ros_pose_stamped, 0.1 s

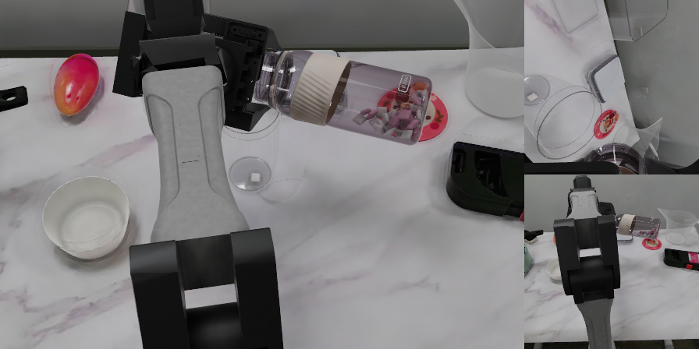R 463 -197 213, 54 -50 -68, 54 -42 73, 66. Camera -71 8 813, 55 -20 -81, -34 -94 0
pose: {position: {x: 0.4633, y: -0.1965, z: 0.2132}, orientation: {x: 0.828, y: 0.392, z: 0.151, w: 0.371}}
gripper: {position: 0.0657}

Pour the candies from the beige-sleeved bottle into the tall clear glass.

pose: {position: {x: 0.4599, y: -0.1985, z: 0.2101}, orientation: {x: 0.822, y: 0.404, z: 0.097, w: 0.389}}
gripper: {position: 0.0248}
